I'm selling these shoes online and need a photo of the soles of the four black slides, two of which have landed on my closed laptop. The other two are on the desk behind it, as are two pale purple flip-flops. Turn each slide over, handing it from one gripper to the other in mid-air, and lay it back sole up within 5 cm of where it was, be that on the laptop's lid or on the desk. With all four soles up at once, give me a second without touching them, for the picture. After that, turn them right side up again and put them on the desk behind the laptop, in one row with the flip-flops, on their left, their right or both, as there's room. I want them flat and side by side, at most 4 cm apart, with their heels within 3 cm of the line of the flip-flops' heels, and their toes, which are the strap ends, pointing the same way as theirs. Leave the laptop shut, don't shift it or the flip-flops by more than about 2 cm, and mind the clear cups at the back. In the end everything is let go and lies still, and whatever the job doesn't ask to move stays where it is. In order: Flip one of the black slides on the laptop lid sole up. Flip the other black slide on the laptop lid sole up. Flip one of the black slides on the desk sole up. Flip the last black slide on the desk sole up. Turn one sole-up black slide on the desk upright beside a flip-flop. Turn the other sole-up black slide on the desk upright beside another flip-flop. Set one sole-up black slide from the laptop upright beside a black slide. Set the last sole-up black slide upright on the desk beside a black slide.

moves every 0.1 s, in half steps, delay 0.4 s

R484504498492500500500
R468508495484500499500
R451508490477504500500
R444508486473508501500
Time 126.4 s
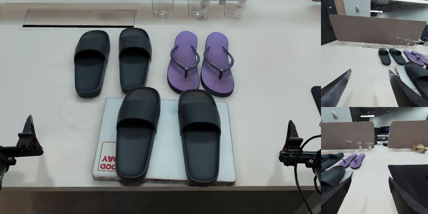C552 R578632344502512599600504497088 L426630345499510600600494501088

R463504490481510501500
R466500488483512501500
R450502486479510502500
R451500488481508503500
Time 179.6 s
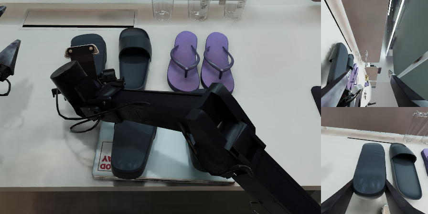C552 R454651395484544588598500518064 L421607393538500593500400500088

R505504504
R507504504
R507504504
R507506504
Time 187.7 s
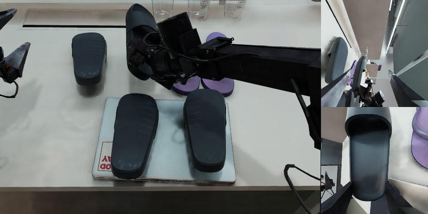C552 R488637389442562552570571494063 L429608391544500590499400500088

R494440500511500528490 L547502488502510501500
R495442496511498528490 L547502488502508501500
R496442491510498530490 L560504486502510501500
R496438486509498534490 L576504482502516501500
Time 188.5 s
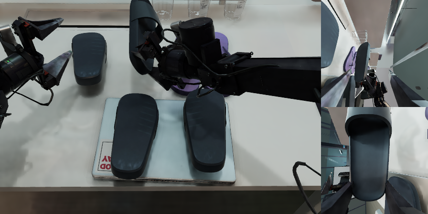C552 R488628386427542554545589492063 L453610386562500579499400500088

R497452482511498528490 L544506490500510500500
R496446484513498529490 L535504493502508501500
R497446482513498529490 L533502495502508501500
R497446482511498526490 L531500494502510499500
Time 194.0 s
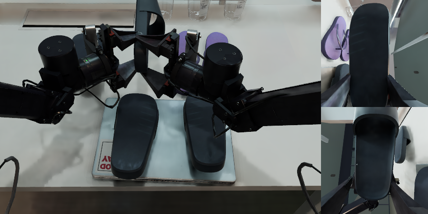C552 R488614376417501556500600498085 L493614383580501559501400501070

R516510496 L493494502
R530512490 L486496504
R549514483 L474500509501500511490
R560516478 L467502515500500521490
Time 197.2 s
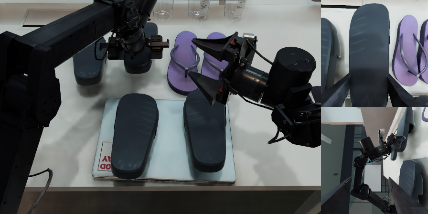C552 R516610368417502555500600498086 L487653409505589544600496497070

L489508495498496506518
L488508492496496505515
L489510488495498505500
L487510486495498505500
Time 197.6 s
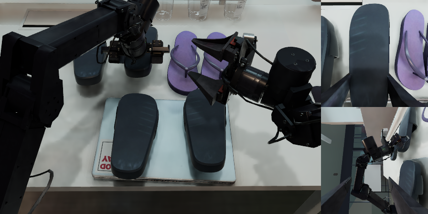C552 R516610368417502555500600497086 L487655410504589545600498496071

L487510486495498505500
L490504491495498503500
L494482492
L496466493
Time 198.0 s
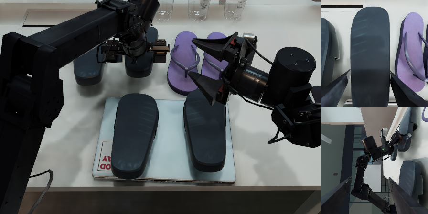C552 R516610368417502555500600497086 L487655410503589546600498497087

L496446491
L497428489
L486424484
L475428478
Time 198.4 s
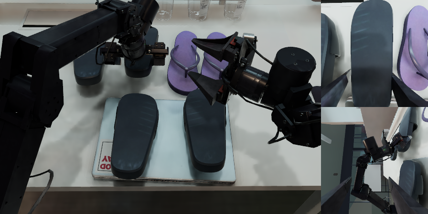C552 R516610368417502555500600497086 L486655409501590543600500497087

L478452483
L461466483
L443474480
L452478484
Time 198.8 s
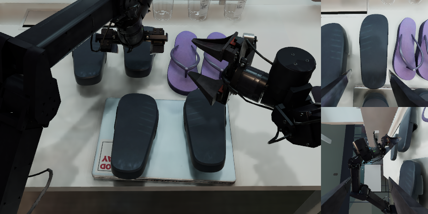C552 R516610368417502555500600497086 L485644408502590544600499497087

L451480490
L445488482
L454492485
L449488490
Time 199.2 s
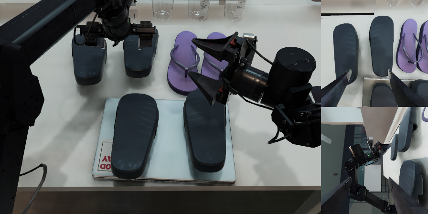C552 R516610368417502555500600497086 L476636404500590543600500498087

L451492488
L454492487
L461490491
L469492491
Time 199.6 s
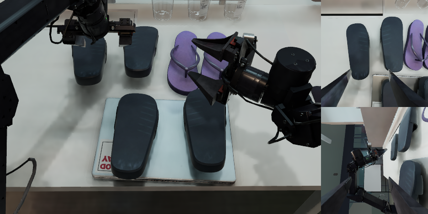C552 R516610368417502555500600497086 L465633401500590543600500499087

L477494492
L481496495
L485496496
L488498497
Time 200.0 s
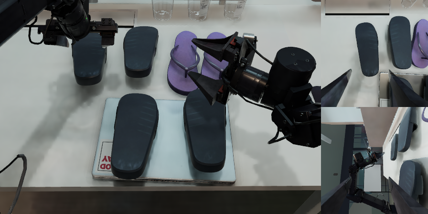C552 R516610368417502555500600497086 L456631399501590544600500499087

L491498495
L491496495
L491496495
L491496495
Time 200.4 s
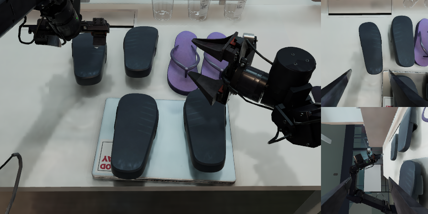C552 R516610368417502555500600497086 L452630398501590544600500498087

L497500497
hold
L502502499
L502502499
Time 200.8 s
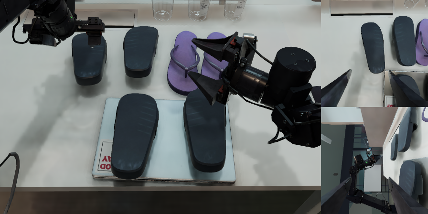C552 R516610368417502555500600497086 L450629397501590544600500498087

L502502499
hold
hold
hold
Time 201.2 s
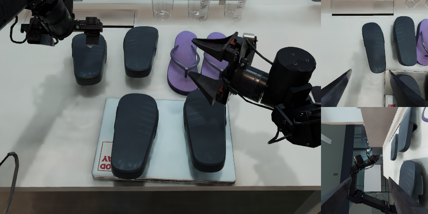C552 R516610368417502555500600497086 L449629397501590544600500498087

hold
hold
hold
hold
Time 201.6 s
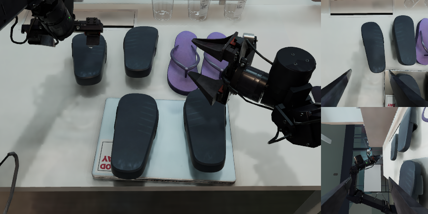C552 R516610368417502555500600497086 L449629397502590544600499497087

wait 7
R502496515494496498500 L517504505501500502500
R506492531488490499500 L533508509
R508486552480484498500 L554512515506500502500
R509486563474480497500 L565514520506498500500
R506492543480484496500 L549510518
R507496541478484496500 L547508517504498501500
R506490552476480497500 L555506520506498502500
R508490544482484497500 L546506515
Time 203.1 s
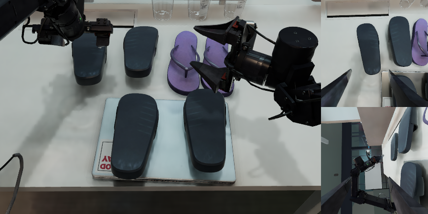C552 R517608374414505551501600492086 L455630398502589545600500496087

R509494542480484496500 L552510515504498499500
R508488552476480495500 L556508522506496502500
R508490540482484497500 L545508517506496502500
R509496534480484496500 L549516512
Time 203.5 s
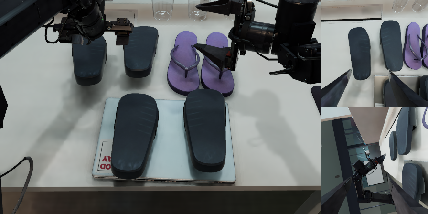C552 R520604387409513540504597477086 L467631401502588548600500495087

R504492537480480498500 L546518519504498501500
R504492530480482498500 L539522517
R506500516484488498500 L534526512504498501500
R502498507488490499500 L523524513506498502500
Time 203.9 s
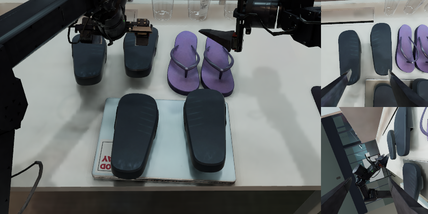C552 R522602397406519530508594466086 L477632404503586551600500495087

R501496502492490500500 L517524515506496502500
R500498500492492500500 L514526510
R500498500494494500500 L510522507
R499498498496494501500 L509516507
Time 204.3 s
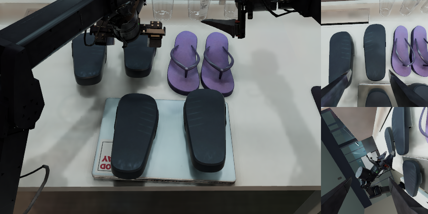C552 R523601403405523520513590457086 L484636407503585553600500494087

R499498496 L505514505502498501500
R499498496 L504516507
R499498496 L502518507504500501500
R499496496 L503516505
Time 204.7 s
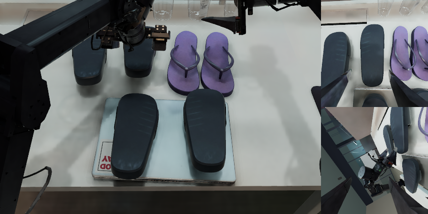C552 R523600405404524516515588454086 L486640408502584554600501495087

R499496496 L501512502
R499498498
hold
hold
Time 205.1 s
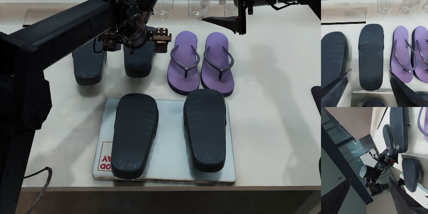C552 R523601405404525515515587454086 L487642409503584555600500495087

hold
hold
hold
hold
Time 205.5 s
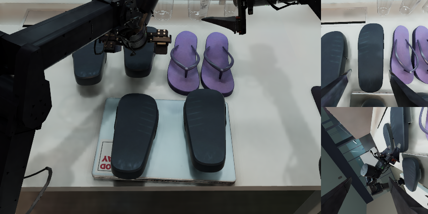C552 R523600404404524514515587454086 L487643409503583555600500495087

hold
L501522504504500501500
L500542506
L502554509504500501500
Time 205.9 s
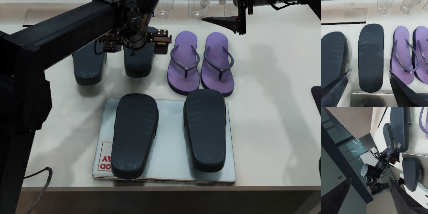C552 R523600404404524514515587454086 L487643409502583556600501495087

L502554515
L500546515
L499532510
L500514508
L498506508
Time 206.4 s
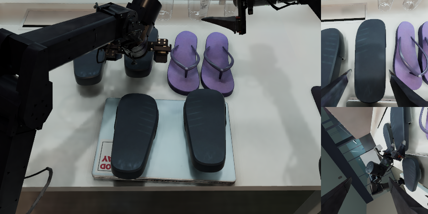C552 R523600404404524514515587454086 L487651410501582557600502495087

L497504503502500501460
L498502501502500501460
L499500502500500500460
L498500499498500499460
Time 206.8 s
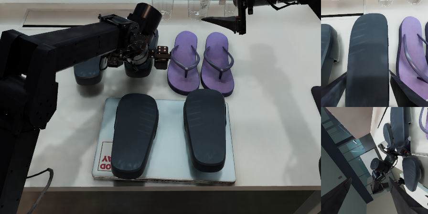C552 R523600404404524514515587454086 L487657411501582558600502495087

L498500499498500499460
L498500499498500499460
L500480500
L501460498
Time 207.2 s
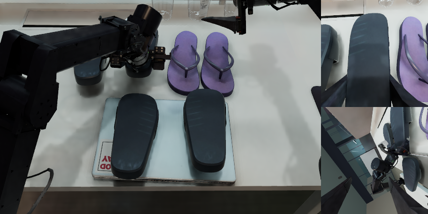C552 R523600404404524514515587454086 L487657412501581558600502495071

L501446498508502492490
L504436501519506485490
L508426502530510475490
L512422503537512471490
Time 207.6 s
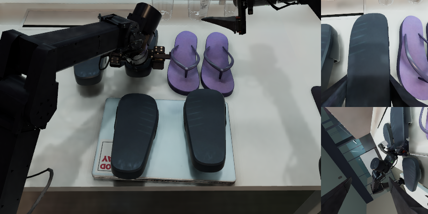C552 R523600404404524514515587454086 L487657411501583556600503495071

L513426497538514467490
L514426494541516466490
L515426490541516466490
L518424488541516466490
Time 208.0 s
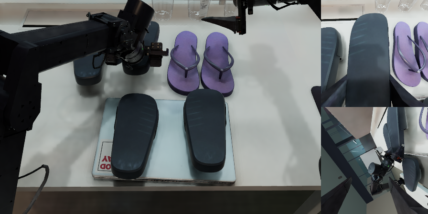C552 R523600404404524514515587454086 L487650408510578561599495490071

L517424484541516464490
L516426482541516464490
L515426477543518464490
L515424475543518464490
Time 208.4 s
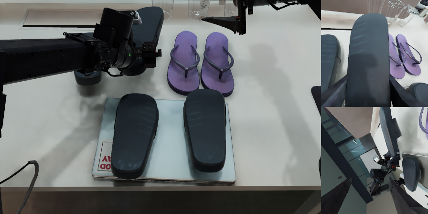C552 R523600404404524514515587454086 L487642403529563572596480480071

L516422473542516462490
L514420471542516462490
R483500501 L513420470542516462490
R470502504 L511422470541516464490
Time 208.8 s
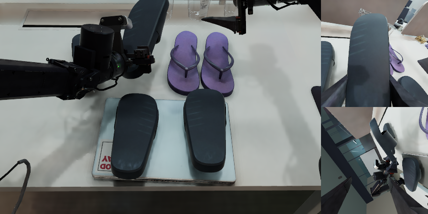C552 R523600404404524514515587454086 L488636397546542578588468466071

R474504505 L508432479532512474490
R476508506 L507440483529510477490
R479510509 L505452483524510480490
R478508510 L505454481524510480490
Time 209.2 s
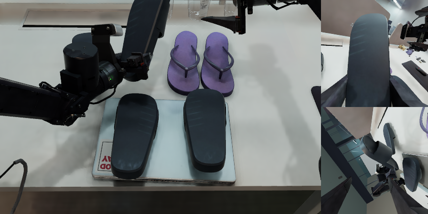C552 R522600404404523514515588454086 L491629391559517579577459452071

R479506507 L505454483521508483490
R486506506 L504460487518506486490
R490506507 L501464488518506486490
R488506507 L502466486518508486490
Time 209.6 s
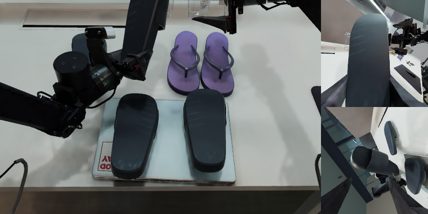C552 R517600405404523513515588454086 L491623388564501577570457443071

R484506506 L502462484518508486490
R486504506 L502460486518506486490
R492504506 L501468490513504489490
R498504506 L500474494510502493490
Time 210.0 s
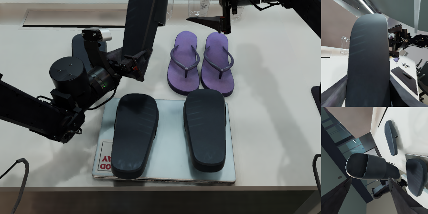C552 R514601405404523513515587454086 L492620386566492575565457438071

R498502506 L502478494510502494490
R498500506 L501480496509502496490
R499502504 L499478496507502496490
L499478496507502496490
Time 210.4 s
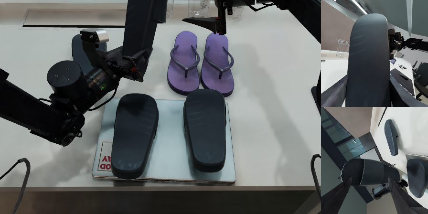C552 R512601405404524513515587454086 L492617385567485573561457434071

L501482496507502496490
L501484496507500498490
L501492498
hold
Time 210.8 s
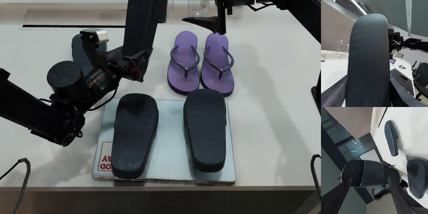C552 R512602406404524514515587454086 L492617385568484572561457433071

hold
hold
hold
R474496495499498502500
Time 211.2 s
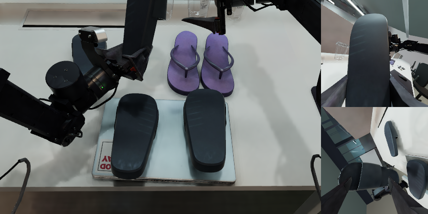C552 R512602406404524514515587454086 L492615384568481571560458432071

R453494489
R453494489500496500500
R463496492
R473496494
R476502497
R476502495
R481500495
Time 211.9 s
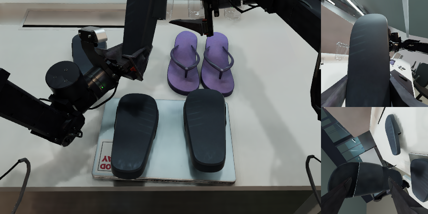C552 R504601404404524511516587454086 L492615384567481571560458432071

R484498498
R488496499
R488494497
R485494494
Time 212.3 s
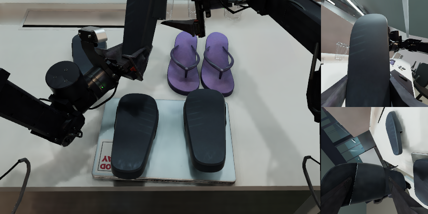C552 R499602403404524512516587453086 L492615384567481571560458432071

R485496494
R488494492501498502460
R492492492501496502460 L503502497
R494492492501496502460
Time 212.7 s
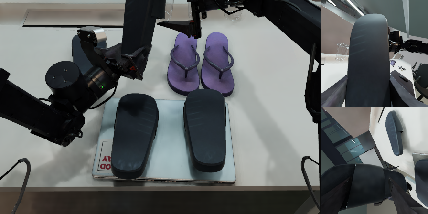C552 R497602403404525513516587453086 L492615385566481572561458433071

R494494492499496502460
R494494492499496502460
R494494492499496502460
R494494492
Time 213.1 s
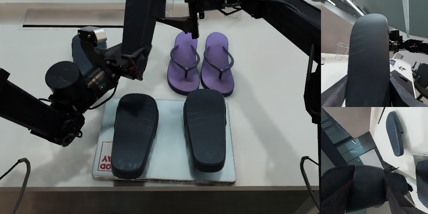C552 R496603403404525514516587453067 L492615385567481572561458432071

R496494493
R496496493
R496496493
R496496493
R496498493
R498498493
R498498493
R498498493 L502502501498502499517
R497498495 L502502501498502499517
R502500499 L488502490498500499514
R522504525503508497490 L466504488498494499500
